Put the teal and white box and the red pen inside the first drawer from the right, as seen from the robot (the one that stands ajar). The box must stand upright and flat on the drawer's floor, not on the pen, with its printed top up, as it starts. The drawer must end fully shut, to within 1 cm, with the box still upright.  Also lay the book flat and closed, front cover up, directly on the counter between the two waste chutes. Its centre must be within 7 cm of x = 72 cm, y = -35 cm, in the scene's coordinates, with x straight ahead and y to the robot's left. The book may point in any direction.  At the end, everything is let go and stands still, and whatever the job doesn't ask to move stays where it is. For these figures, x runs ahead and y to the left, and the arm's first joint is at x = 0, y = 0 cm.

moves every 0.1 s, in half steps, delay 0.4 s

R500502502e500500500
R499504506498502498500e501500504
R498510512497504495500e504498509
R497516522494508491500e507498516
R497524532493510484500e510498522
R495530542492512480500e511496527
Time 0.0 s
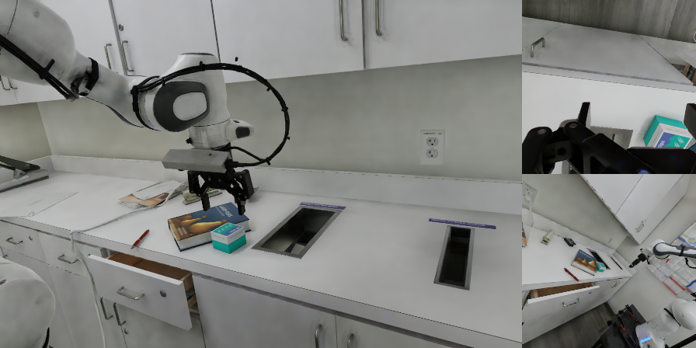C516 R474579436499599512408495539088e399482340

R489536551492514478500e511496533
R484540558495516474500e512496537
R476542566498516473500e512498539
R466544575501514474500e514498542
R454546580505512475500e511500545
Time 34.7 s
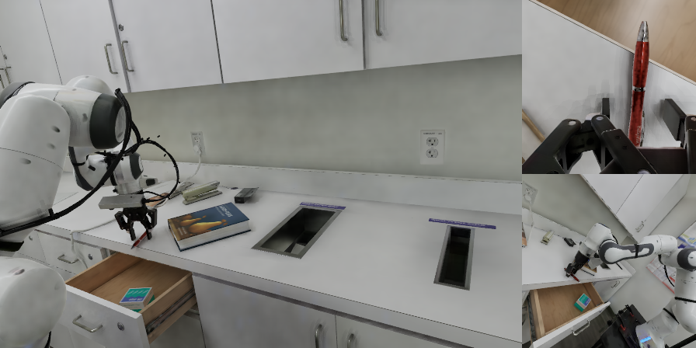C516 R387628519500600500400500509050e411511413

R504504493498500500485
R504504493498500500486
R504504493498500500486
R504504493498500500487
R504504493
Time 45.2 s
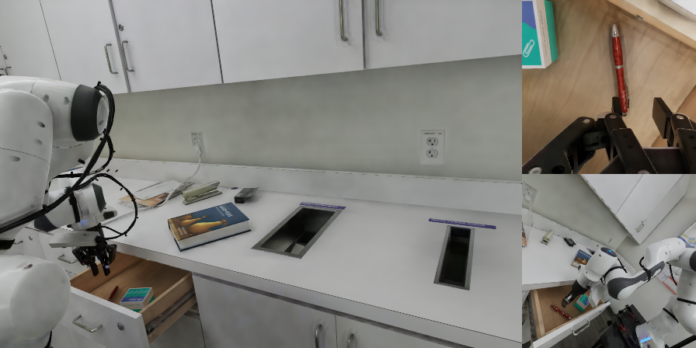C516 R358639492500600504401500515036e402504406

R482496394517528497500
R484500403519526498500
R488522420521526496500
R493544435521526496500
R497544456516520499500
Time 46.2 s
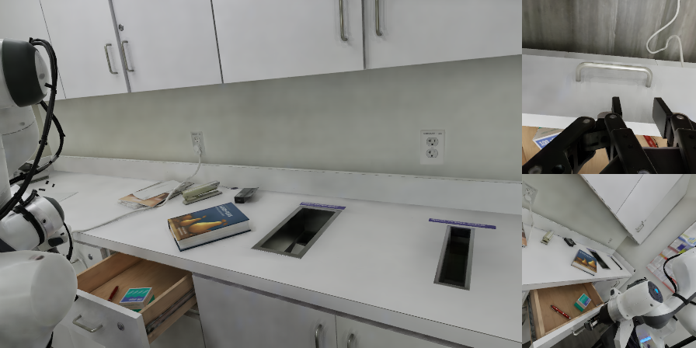C516 R354640459513598517412504547036e392491387

R517512575512502502500
R526506587514500501500
R536504602515500499500
R529502592512500501500
R533502597512500501500
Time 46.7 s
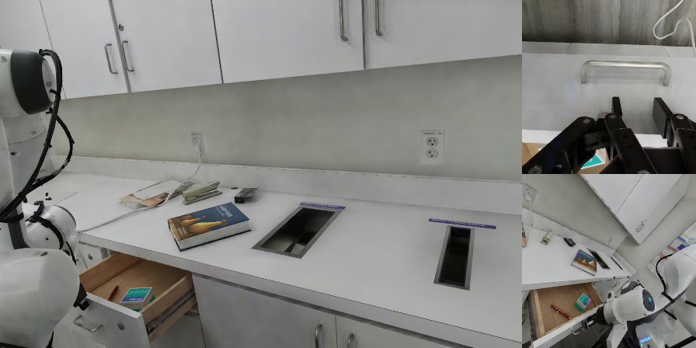C516 R359647462517596522414503551036e391494394

R534502599513500499500
R525502583512500501500
R530502590513500499500
R533502595515500499500
R527502583512500501500
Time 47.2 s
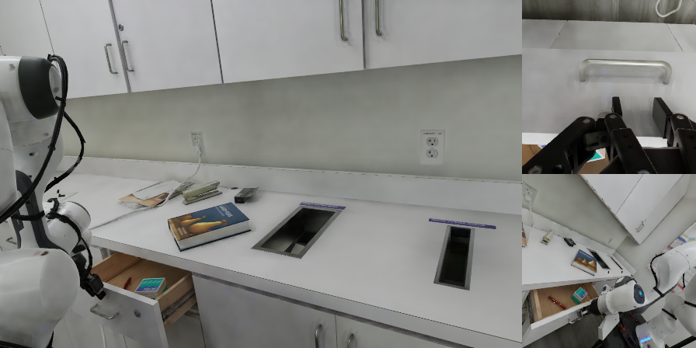C516 R366648474520594528414503552036e392497398

R531500593513500499500
R533500595513500499500
R529500586513500499500
R527500583512500501500
R523502574510500500500
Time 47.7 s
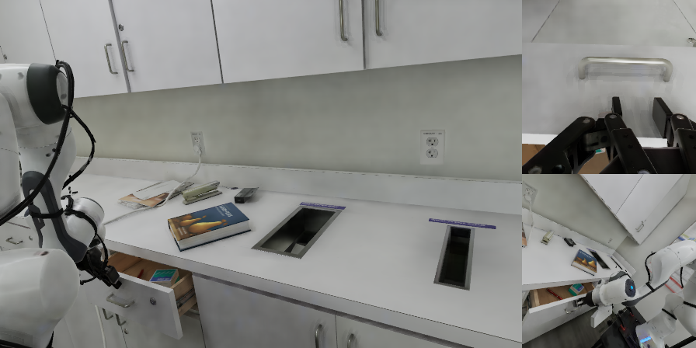C516 R373648486523591534414503552036e392500402

R518502567510498500500
R515502556508498502500
R510504551507498504500
R507504544505498503500
R505504542505498503500
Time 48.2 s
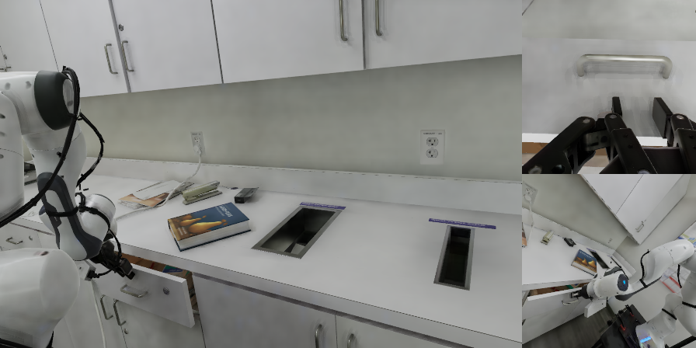C516 R380647497526588539415503552036e393504406

R501504535
R501504533
R503504533
R505504536
R505504534
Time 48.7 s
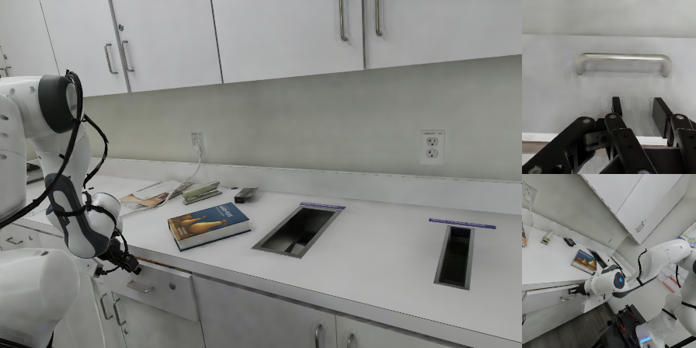C516 R383647503528587541415503552036e393506408

R502504529
R499504524
R497502522
R497502522
R497502522
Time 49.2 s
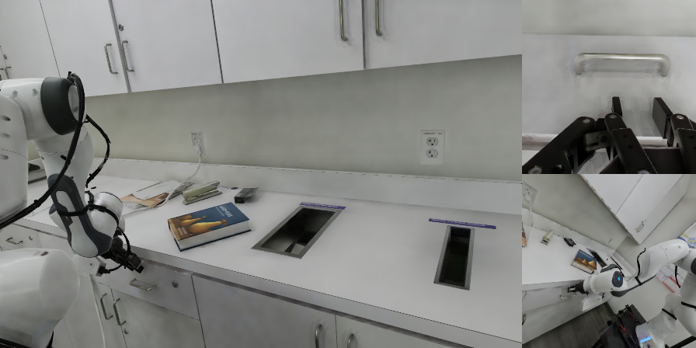C516 R384647505528586542415502553036e393507409

R499502522
R502502519
R504500519
R504500517
R504500517
R504498517
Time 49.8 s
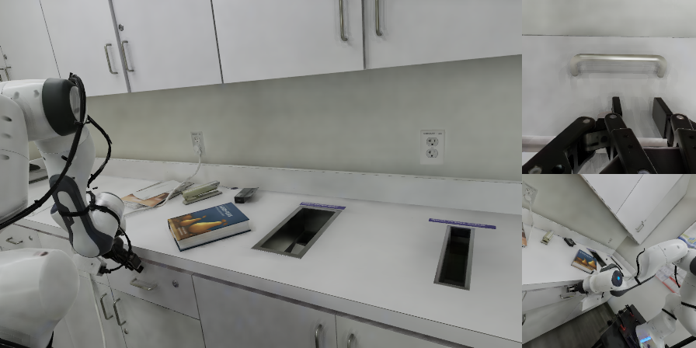C516 R383648506526587542415501552036e394507410

R507498516
R507498516
R507498516
R507498516
R507498516
